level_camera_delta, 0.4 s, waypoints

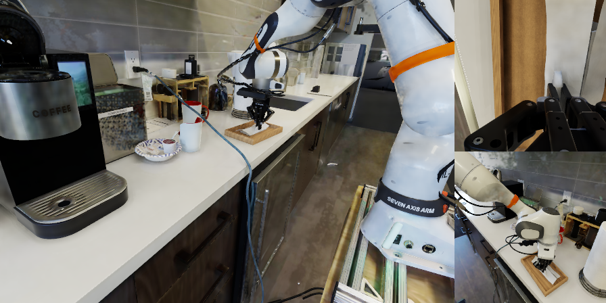R 162 344 1059, 2 100 -1, -77 2 63, 9. Camera 375, 2 41 91, 100 -6 0

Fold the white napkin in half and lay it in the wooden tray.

R501498493502500502521
